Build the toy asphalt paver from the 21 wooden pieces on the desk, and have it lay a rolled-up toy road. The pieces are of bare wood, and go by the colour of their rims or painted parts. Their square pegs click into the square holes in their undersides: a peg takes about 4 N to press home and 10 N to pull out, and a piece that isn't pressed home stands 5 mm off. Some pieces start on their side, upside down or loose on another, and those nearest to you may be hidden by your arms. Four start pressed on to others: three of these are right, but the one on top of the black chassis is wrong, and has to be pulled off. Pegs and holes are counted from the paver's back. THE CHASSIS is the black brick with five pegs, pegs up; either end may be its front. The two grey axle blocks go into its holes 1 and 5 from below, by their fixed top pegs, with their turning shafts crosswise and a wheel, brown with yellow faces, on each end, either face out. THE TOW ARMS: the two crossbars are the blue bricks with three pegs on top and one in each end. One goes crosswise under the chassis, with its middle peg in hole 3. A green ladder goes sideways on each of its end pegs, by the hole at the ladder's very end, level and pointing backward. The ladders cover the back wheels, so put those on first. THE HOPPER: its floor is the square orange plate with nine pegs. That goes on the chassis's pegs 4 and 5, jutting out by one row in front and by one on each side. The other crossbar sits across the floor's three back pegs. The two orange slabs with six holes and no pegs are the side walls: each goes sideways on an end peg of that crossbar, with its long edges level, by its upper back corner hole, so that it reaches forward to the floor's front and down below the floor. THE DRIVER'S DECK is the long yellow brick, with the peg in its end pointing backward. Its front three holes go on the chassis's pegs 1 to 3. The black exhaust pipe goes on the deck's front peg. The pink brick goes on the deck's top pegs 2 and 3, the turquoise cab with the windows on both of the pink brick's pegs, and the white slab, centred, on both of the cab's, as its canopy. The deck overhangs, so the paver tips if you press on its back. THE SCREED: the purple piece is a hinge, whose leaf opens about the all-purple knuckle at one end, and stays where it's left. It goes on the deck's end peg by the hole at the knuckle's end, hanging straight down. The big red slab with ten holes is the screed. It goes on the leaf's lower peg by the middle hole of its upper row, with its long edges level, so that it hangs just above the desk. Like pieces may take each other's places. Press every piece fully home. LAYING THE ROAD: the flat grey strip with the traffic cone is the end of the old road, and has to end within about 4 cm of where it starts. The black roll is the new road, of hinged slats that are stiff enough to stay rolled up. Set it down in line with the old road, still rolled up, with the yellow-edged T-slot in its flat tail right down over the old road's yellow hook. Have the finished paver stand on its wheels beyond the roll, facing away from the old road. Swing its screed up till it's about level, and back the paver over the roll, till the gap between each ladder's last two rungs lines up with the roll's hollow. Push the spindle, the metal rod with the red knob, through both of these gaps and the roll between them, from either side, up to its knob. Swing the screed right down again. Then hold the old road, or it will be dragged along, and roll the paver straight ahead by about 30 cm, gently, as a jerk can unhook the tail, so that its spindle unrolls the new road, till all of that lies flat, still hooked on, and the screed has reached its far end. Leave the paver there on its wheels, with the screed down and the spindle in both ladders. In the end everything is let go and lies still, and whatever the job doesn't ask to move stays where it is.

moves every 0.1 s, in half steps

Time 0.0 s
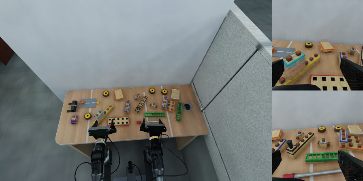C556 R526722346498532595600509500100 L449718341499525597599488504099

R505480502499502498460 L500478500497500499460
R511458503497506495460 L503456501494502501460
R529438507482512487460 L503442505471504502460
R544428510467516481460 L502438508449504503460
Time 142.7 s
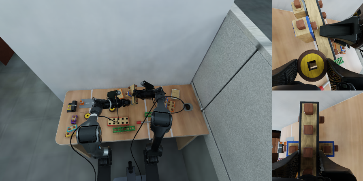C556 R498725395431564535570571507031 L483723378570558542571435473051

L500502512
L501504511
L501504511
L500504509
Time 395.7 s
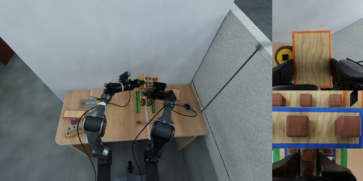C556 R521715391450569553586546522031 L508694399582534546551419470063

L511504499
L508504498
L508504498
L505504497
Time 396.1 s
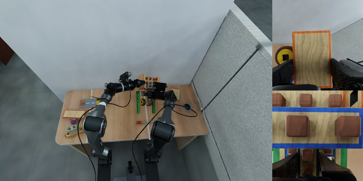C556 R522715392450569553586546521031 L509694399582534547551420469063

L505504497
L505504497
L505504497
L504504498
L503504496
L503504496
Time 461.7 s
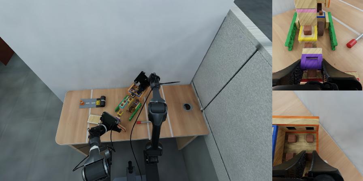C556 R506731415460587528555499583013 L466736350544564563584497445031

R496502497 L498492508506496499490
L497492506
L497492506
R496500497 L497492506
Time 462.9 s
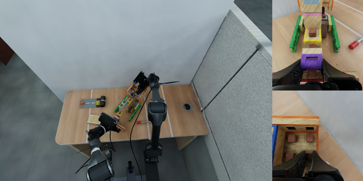C556 R504732414459587527554499584013 L465734349542562566585497448031

R509500504 L502492483492494507490
R509500504 L500492487492492507490
R509500504 L496490493491488509490
R509500504 L494486497492486511490
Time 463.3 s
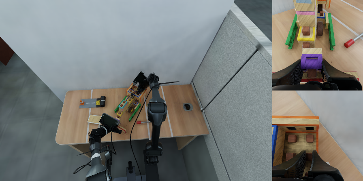C556 R504732414459587527554499584013 L467733346540566563587496450031

R506500503 L489490504494486510490
R504500503 L483496511498488508490
R504500503 L484498513501494506490
R504500503 L487496514503496505490
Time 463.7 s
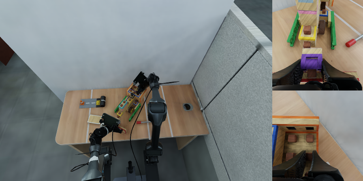C556 R504732414459587527554499584013 L466733345536569563589496454031

L490496510503498505490
L490494510505498504490
L490494510505498504490
L490494510503498505490
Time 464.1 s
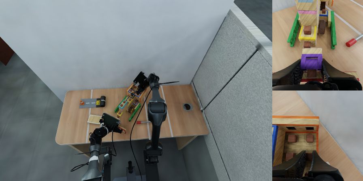C556 R504732414459587527554499584013 L466733346536569563588497453031

L491494509
L492496507
hold
hold
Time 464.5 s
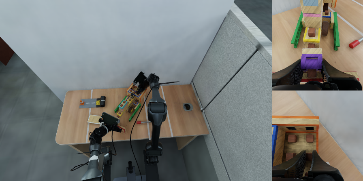C556 R504732414459587527554499584013 L465732347534568565589499455031

hold
hold
hold
hold
L504498503504498498490
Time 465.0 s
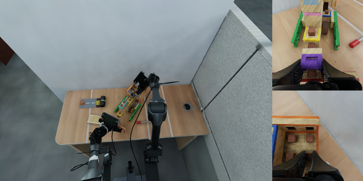C556 R504732414459587527554499584013 L465732347533569564589499455031

L503498505504498495490
L505500509504498495490
L507502510
L507504508
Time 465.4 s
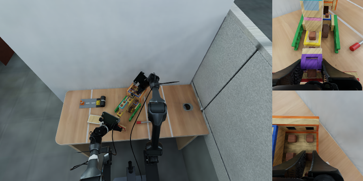C556 R505732415459587527554499584013 L465732349534567566589499455031

L507506505
L506504506
R496500497 L505504504
R495500496 L502504504
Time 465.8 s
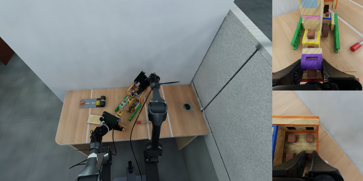C556 R506732415459587528555499583013 L466732349534567566589500455031

R495500496 L499504503
R495500496 L499506503
R495500496 L496506502
R493500495 L496508502
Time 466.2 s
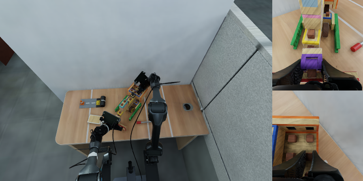C556 R506732415459587528556499583013 L466733350534567566589499454031

R494500497 L496506502
R495500496 L498506501
R495500496 L498506501
R495500496 L497506504
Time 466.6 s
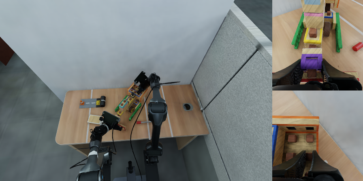C556 R506732415459587528556499583013 L465734351534567566589499455031

R496500497 L499506503
L500506500503504494490
L500504500507510492490
L503502501513514491490
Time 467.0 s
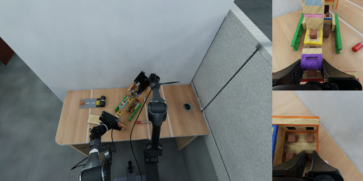C556 R506731415459587528556499583013 L465734351537565566588498453031

L506500499515516490490
L505500497511510492490
L504500498507506496490
L504500498
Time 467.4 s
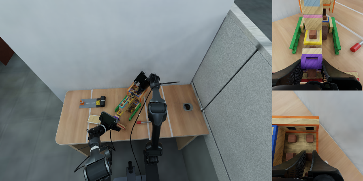C556 R506731415459587528555499583013 L465734351543561567585498448031

L504500498
L504500498
L504500498
L504500498
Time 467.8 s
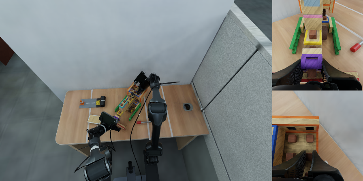C556 R506731415459587528555499583013 L465734351543560567585498448031

L504500498
hold
hold
hold
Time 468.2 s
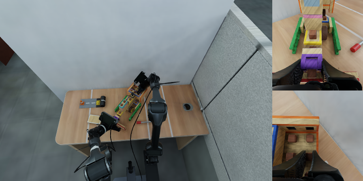C556 R505731415459587528555499583013 L465734351543560568585498448031

L493498488
L485498476
L478492471
R504498503 L478488471
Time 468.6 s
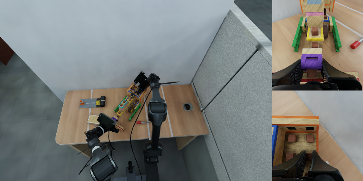C556 R505732414459587527555499584013 L462734349543560568585499447031

R504498503 L485486476
R504498503 L490486482
R504498503 L499490494
R504500503 L506496503
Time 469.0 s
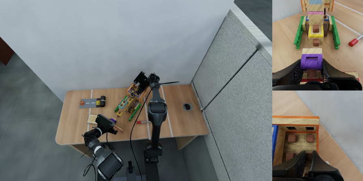C556 R505732414459587527555500584013 L461733346544560567584498446031

L512500509
L509500513
L508500514498492496490
L504500511498492496490
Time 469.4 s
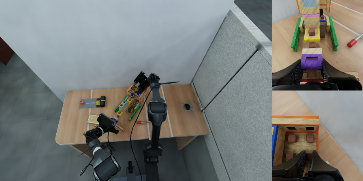C556 R505732414459587527555500584013 L463733348544560567583500445031

L499500507498492496490
L497500504498494496490
L498502501497494495490
L498502501497494495490
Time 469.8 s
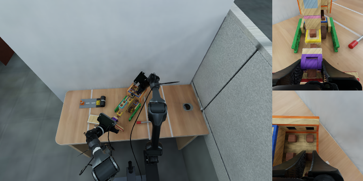C556 R505732414459587527555500584013 L463732348544559568584500445031

L500502500495494496490
L499502498496496497490
hold
hold
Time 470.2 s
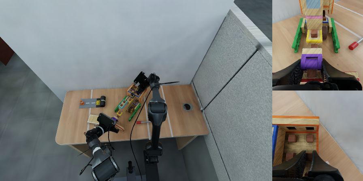C556 R505732414459587527555500584013 L463732349544559568585498447031

hold
L504506503499502498490
L507508505
L509510509501504497490
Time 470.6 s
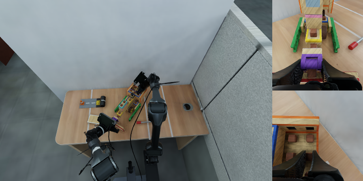C556 R505732414459587527555500584013 L463733349544559567585497447031

L507506508
L503502505
hold
hold
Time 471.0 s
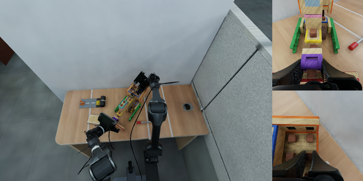C556 R505732414459587527555500584013 L463734349545559567584497446031

hold
L503500501
L504502498
hold
hold
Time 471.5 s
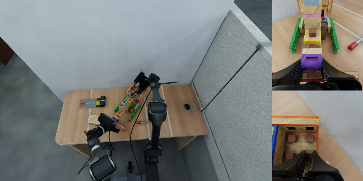C556 R505732414459587527555500584013 L464734349545559567584496446031

L503500505
L506498511
L507498512
L504498511
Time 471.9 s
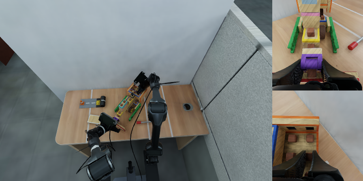C556 R505732415459587527555500583013 L465735350545559566584497446031

L503494510
L502492508
L501492506
R496500497 L501492506
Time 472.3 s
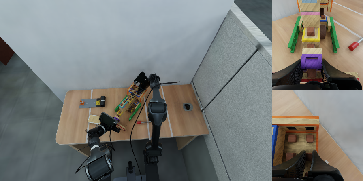C556 R506732415459587528556500583013 L465735350545560567584497446031

L503492505
L503492505
R496500497 L503492505
R496500497 L500492504
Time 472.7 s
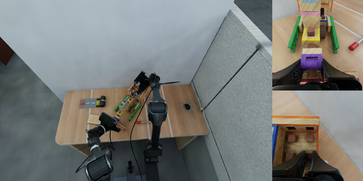C556 R506731415459587528556500583013 L465735350545560567584497446031

R496500497 L502492504
R496500497 L502492504
L502494504
L501494502
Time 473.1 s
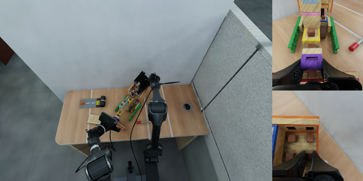C556 R506731415459587528556499583013 L465735351545559567584497446031

L501496502
R496500497 L501496502
R496500497
R496500497
R496500497
R496500497 L498498496
R496500497 L494498489
R496500497 L494498489
L493500488499504503490
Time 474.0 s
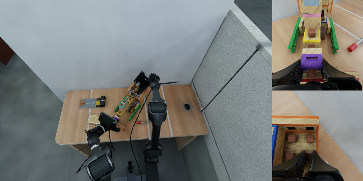C556 R505732415459587528555499583013 L465734350546559566584495446031

L490498490
L493500492
R504500503 L496504493
R504500503 L496508493
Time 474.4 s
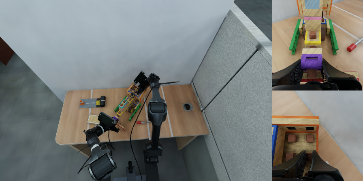C556 R505732415459587527555499584013 L464733350547558566583495445031

R504498503 L496508493
R504498503 L496508493
R504500503 L497508495
L497510495
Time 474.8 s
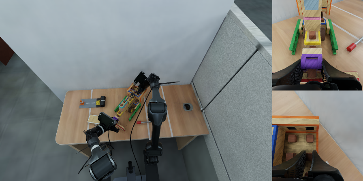C556 R505732415459587527555499584013 L464733349547558567583496445031

L497508495
L498508496
L498506496
L499506498
